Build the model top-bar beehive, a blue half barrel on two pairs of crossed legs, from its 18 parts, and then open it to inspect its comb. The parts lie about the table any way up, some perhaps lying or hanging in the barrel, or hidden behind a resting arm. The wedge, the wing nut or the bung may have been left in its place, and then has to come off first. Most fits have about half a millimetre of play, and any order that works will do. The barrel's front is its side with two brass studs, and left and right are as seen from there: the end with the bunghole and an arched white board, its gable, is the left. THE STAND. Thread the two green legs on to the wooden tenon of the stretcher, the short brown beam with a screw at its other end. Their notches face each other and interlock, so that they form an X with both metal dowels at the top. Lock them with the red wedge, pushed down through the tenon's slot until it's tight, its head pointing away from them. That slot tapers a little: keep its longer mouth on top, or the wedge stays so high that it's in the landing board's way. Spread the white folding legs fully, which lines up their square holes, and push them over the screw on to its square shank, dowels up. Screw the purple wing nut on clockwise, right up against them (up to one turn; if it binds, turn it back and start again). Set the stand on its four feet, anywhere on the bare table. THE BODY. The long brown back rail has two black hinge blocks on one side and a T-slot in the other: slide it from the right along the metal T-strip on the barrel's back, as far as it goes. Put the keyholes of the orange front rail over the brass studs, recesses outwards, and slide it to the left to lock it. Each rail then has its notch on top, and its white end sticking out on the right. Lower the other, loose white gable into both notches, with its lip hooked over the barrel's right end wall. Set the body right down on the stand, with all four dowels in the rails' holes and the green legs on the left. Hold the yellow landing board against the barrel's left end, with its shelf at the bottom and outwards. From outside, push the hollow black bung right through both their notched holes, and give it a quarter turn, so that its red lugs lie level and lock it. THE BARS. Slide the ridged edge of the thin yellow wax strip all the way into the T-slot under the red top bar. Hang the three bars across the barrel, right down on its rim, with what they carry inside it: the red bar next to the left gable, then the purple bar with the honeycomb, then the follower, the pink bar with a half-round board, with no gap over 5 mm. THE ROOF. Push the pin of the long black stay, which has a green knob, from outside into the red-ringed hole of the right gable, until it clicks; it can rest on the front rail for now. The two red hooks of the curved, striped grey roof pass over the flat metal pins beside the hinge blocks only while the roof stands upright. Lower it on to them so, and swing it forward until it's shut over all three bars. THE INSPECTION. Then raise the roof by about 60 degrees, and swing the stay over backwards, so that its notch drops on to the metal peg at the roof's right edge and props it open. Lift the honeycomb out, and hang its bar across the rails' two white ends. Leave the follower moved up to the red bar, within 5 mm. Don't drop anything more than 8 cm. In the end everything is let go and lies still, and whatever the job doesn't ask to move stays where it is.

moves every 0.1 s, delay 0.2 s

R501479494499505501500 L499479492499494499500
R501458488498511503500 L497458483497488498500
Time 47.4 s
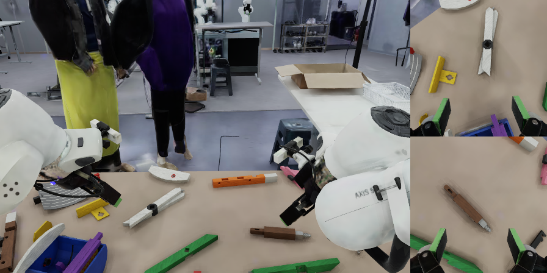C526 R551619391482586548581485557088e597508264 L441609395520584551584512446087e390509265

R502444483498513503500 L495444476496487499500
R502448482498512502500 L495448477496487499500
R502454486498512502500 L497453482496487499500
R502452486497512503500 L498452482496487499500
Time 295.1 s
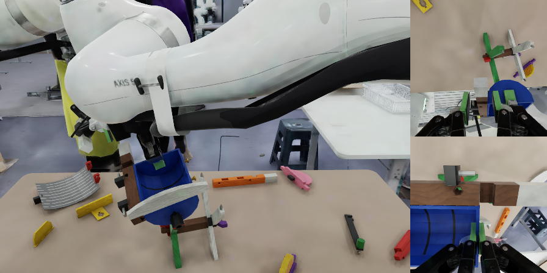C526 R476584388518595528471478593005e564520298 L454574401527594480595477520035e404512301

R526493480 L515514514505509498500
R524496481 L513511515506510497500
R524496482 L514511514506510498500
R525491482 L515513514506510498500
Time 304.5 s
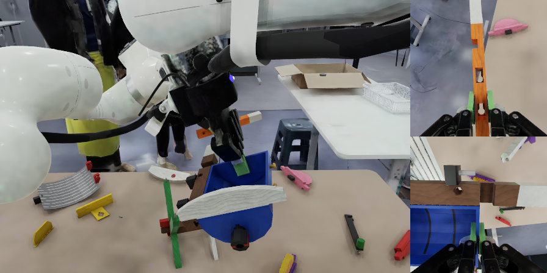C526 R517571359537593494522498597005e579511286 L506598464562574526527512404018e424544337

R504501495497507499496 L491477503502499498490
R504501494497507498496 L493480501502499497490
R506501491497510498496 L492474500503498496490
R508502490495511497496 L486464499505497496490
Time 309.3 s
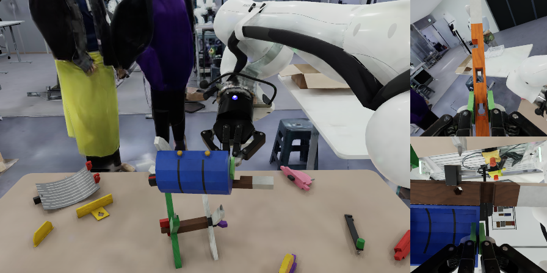C526 R510579368485553416598495479005e571535326 L467481412574515565553547429018e388509264

L497491475503501499490
L499495479503502500490
R498499499 L502494474504502501490
R498499499 L500490462504503500490
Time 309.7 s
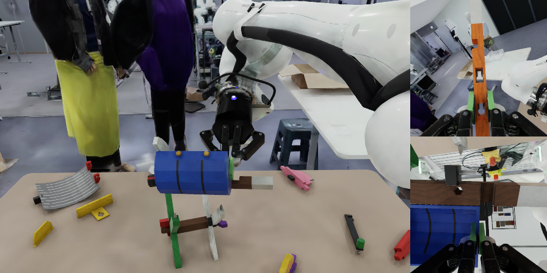C526 R510579368485552416598495479005e571535326 L466477401576511564551550431018e384511256

L498495474503502500490
L501499478502502501490
L503499474503503502490
L502497461504504502490
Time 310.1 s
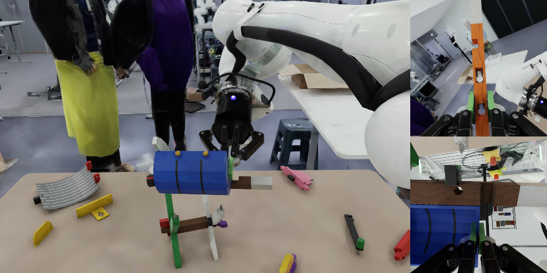C526 R510579367485552416598495479005e571535326 L466475389578508562549554432018e380514248

L499500473503503501490
L502505479502503502490
L507508475503504503490
L506508464504504503490
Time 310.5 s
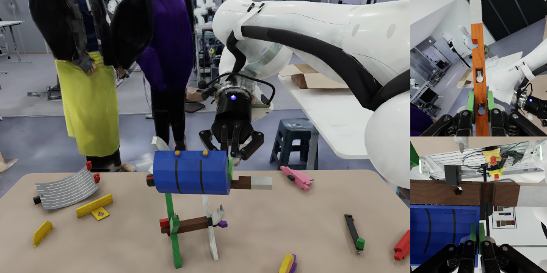C526 R510579367485552416598495479005e571535326 L467475377580508559544559432018e376518240

L502506474502502502490
L505512482501503504490
L510517481501504506490
L511521473502505506490
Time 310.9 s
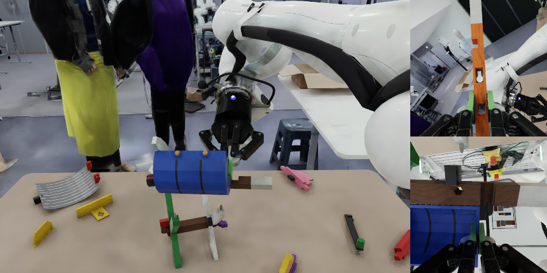C526 R510579367485552416598495479005e571535326 L469479366583509555538563432018e371522235

L505512480501503503490
L507517488500503504490
L512523491500504507490
L515530486499504508490
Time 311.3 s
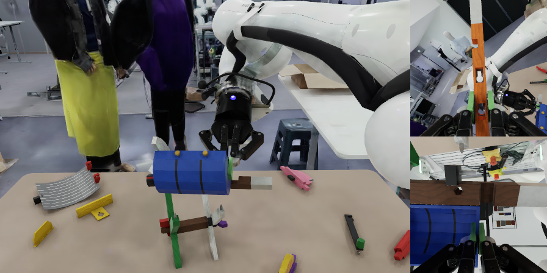C526 R510579367485552416598495479005e571535326 L473487357585514551529567432018e369525231

L508517490500502505490
L507519494499502505490
L510526498498502507490
L514534497498502509490
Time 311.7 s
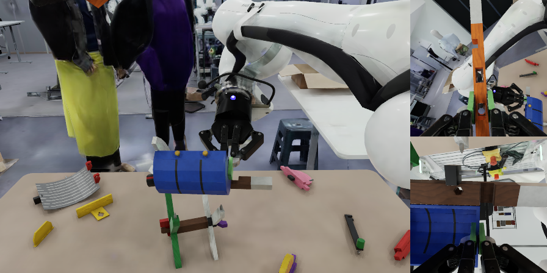C526 R510579367485552416598495479005e571535326 L477497353585523547520569430018e369526231

L509519498499501505490
L508519501498501505490
L509525503498501507490
L513534504497501509490
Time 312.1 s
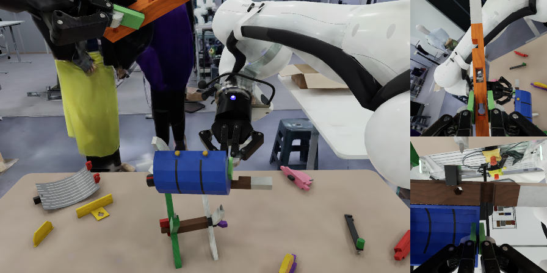C526 R510579367485552416598495479005e571535326 L481509353584532544512568428018e370525231

L508519503498500505490
L506519504498500505490
L507525506497500507490
L510535508496500508490
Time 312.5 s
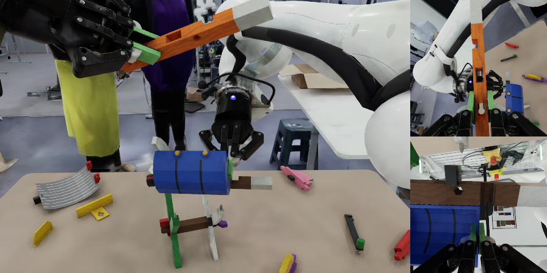C526 R510579367485552416598495479005e571535326 L485520354581541542504567426018e372523233

L507519506498499505490
L505519505498499505490
L505526506497499507490
L507535509496499509490
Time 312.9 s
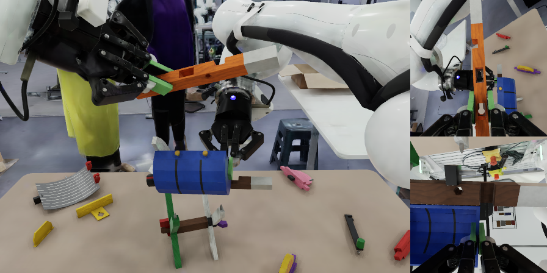C526 R510579367485552416598495479005e571535326 L488532356576550540498564423018e375520236

L506520507498499506490
L504518505497499505490
L503523505496499507490
L504529508496499508490
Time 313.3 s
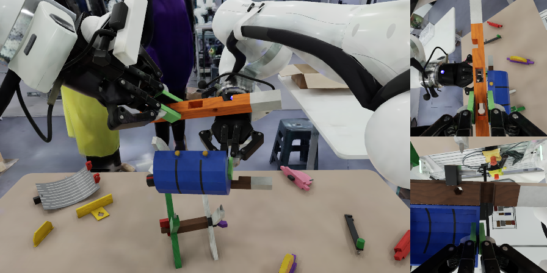C526 R510579367485552416598495479005e571535326 L490543358571560538493560420018e379518239

L505520507498498506490
L503509503499499503490
L502507504
L501508506499500501490
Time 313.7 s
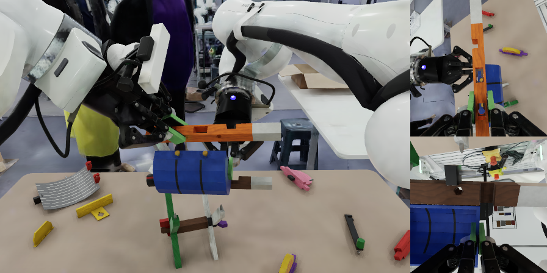C526 R510579367485552416598495479005e571535326 L491553360564567537489556418018e383516242

L502510507
L503506505499500501490
L503504503
L503504503
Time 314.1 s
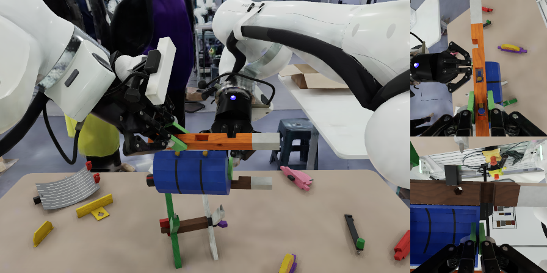C526 R510579367485552416598495479005e571535326 L491557362563569536488555417018e384515243

L502505504
L502506504500500501490
L502503502
L502499502
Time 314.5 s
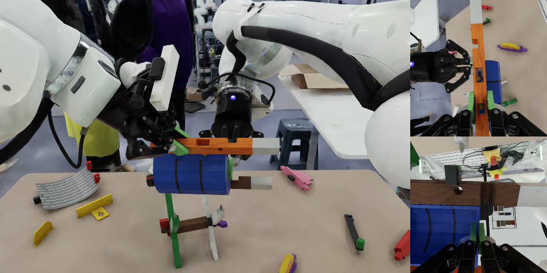C526 R510579367485552416598495479005e571535326 L491560363562569536487554417018e385514245

L502498501
L501498501
L501498501
L501498502
L501498502
L501498501
L501498501
L501498501
L501498501
L501498501
L501499501
hold
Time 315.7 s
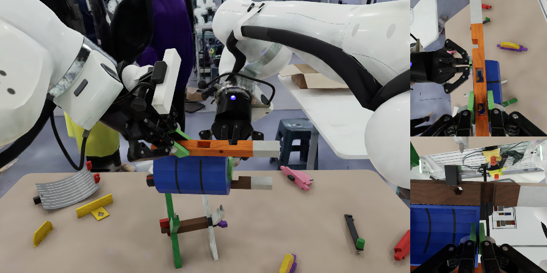C526 R510579367485552416598495479005e571535326 L492560363562570536487554417018e385514245

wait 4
L501502503
L501504505499499499490
L501504505
L502504504
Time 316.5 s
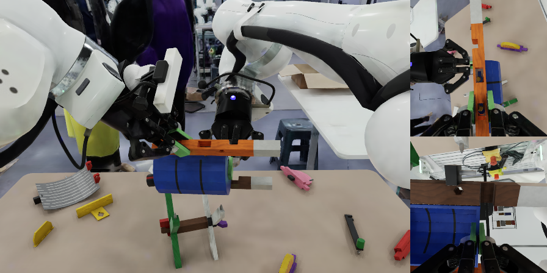C526 R510579367485552416598495479005e571535326 L492561365562570536488554416018e385514246

L502504503
L502506504
L502505503
L501503501
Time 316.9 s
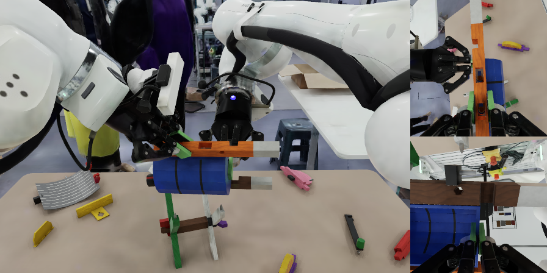C526 R510579368485552416598495479005e571535326 L493563366562570536488553416018e386513248

hold
hold
hold
L500502501
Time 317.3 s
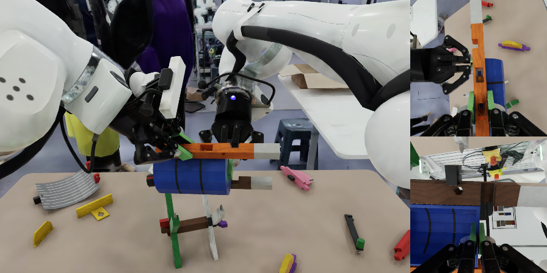C526 R510579367485552416598495479005e571535326 L493564367562570536488553416018e386513249

L500503502
L501503502
hold
hold
hold
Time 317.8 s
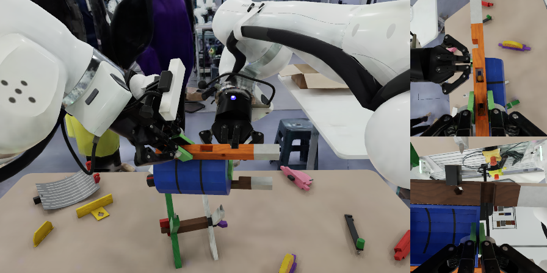C526 R510579367485552416598495479005e571535326 L493564367562569536488554416018e386512250

L499501501500501499490
L498501501
L495501501
L494501501
L493502501
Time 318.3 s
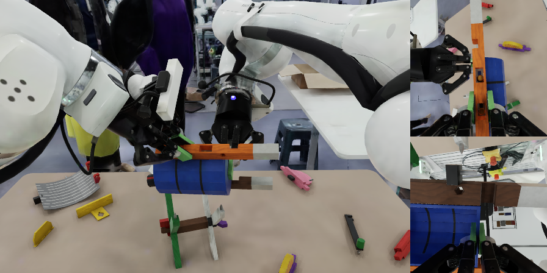C526 R510579367485552416598495479005e571535326 L492565367564569535488554416018e386512250

L492502501
L493502501
L494501501
L497501500
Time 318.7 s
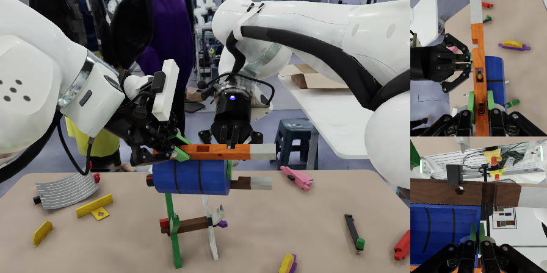C526 R509579367485552416598495479005e571535326 L491565368564569535488554416018e385512250

L497501500
L497501500
L497501500
L498501500
L498501500
L498501500
L498501500
L498501500
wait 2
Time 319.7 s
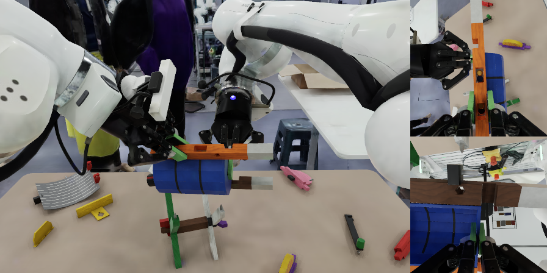C526 R509579367485552416598495479005e571535326 L490565368564569535488554416018e385513249

hold
hold
L500500500500500500514
L500500500500500500512
L500500500500500500512
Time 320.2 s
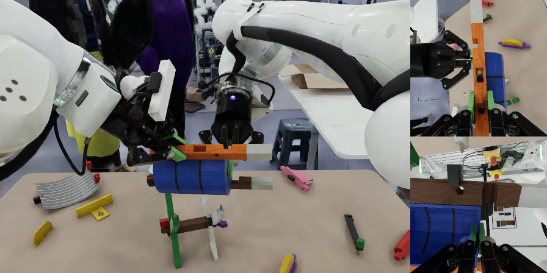C526 R509579367485552416598495479005e571535326 L490565368564569535488554416018e385513249

L501498499500500500505
L502498499
L502499499
L502499500
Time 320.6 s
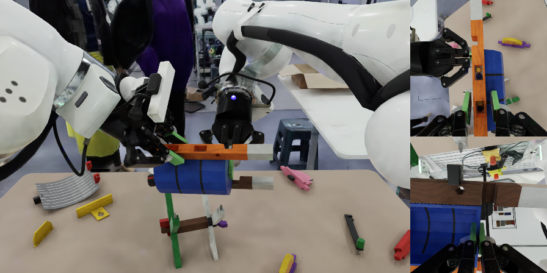C526 R510579367485552416598495479005e571535326 L490565368563569535488554416031e385513249

L501499500
L501499500
L501499500
L501499500
L501498500
L502498500
L495493497
L489487494
L484482491
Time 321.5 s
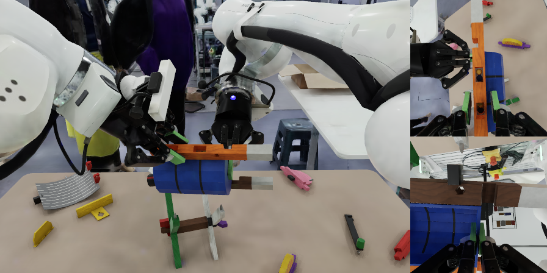C526 R510579367485552416598495479005e571535326 L490564368563569535488554417031e384513248

L484484490
L491493495
L497499499
L501502501
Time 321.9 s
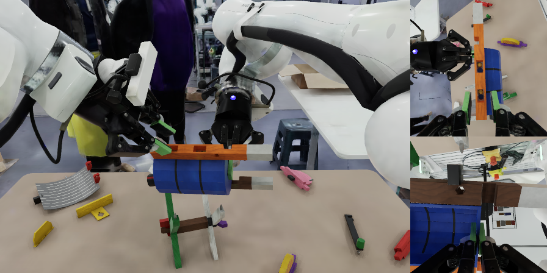C526 R510579367485552416598495479005e571535326 L484558364563569535488554417031e382516243

hold
hold
hold
hold
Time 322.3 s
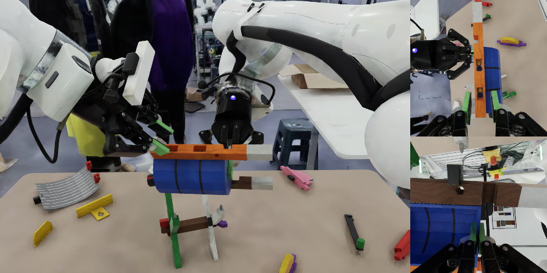C526 R510579367485552416598495479005e570535325 L484558364563569535488554416031e381516242

hold
R499502507507497500495 L485500500
R498504514514494501495 L470500501
R499503511512495500495 L475500498
R500502509510495500495 L478500497
R502505515513494501495 L474501499
R500504519518492501495 L476501500
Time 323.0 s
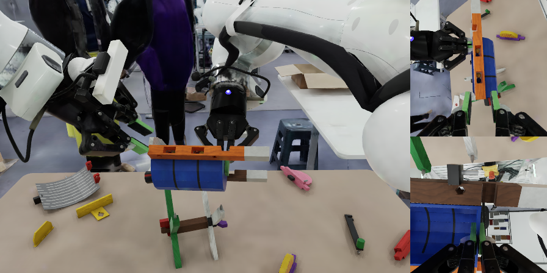C526 R509580372489564424599499485005e569534324 L475558365563569535488554417031e378518239

R498502516517492501495 L491500496
R499505518517492501495 L503501498
R501507519516492501495
R500507517517492501495
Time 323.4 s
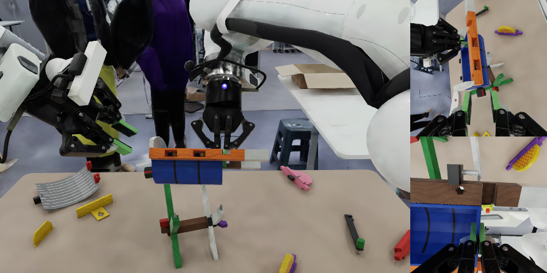C526 R508581380495581442600504496005e568531320 L469558365563569535488554416031e376520237

R500507516517493501495
R501510516517493501495
R501512515517492501495
R500514514517492501495
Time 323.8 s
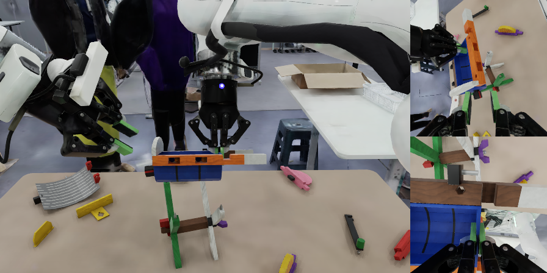C526 R507584387498593463600506508005e569525313 L469558365563569535488554417031e376520237

R500514512517492501495
R501515511517493501495
R501515510516493501495
R502510506510495501495
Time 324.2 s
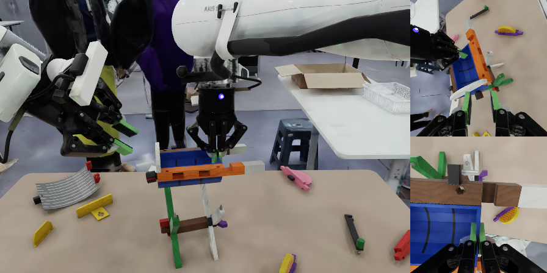C526 R506589393499599486598504520005e572519304 L469558365563569535488554416031e376520237

R502508503504498500495
R502507504502499500495
R501508504503498500495
R501508503503498500495
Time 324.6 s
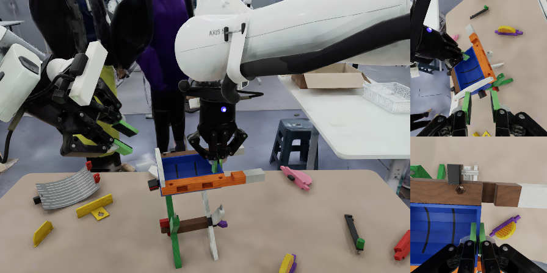C526 R506594395498600495597503524005e575516299 L469558365563569535488554416031e376520237

R501506501
R501505502502499500495
R501506503503499500495
R501503502
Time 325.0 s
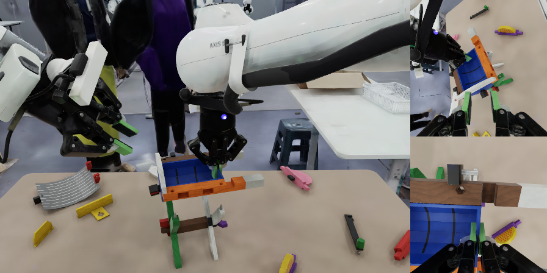C526 R506597395498600497597503525005e576516299 L469558365563569535488554416031e376520237

hold
R501498501
R501498501
hold
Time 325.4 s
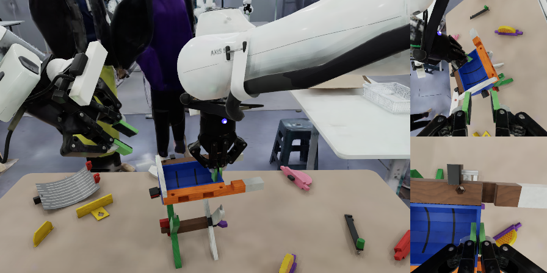C526 R506598396497600499597503526005e576515298 L469558365563569535488554416031e376520237

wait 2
R501504501
R501508501
R500512501
R499512502
R500511501
